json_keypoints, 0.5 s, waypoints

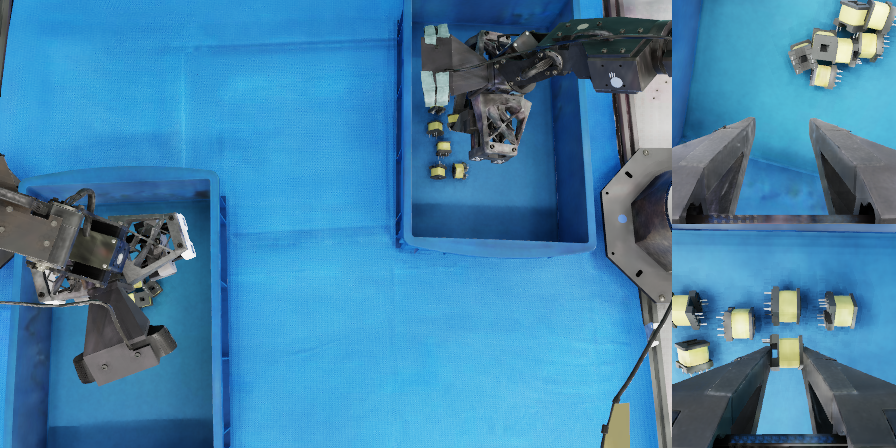R 136 -181 52, 0 29 -96, 100 -1 0, 15. L -67 201 105, 1 -5 -100, -34 94 -5, 29. Camera -163 9 802, 21 -4 -98, 0 -100 4
{"right": {"points": [135.8, -216.1, 167.1, 118.7, -180.9, 52.3, 153.4, -181.1, 52.4]}, "left": {"points": [-69.0, 207.6, 225.0, -75.9, 224.3, 103.8, -59.1, 178.0, 106.5]}}

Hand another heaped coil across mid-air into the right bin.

{"right": {"points": [134.7, -220.2, 146.0, 125.4, -187.1, 30.6, 145.4, -187.3, 30.7]}, "left": {"points": [-70.9, 222.1, 197.4, -79.5, 245.4, 77.3, -62.7, 197.9, 77.4]}}
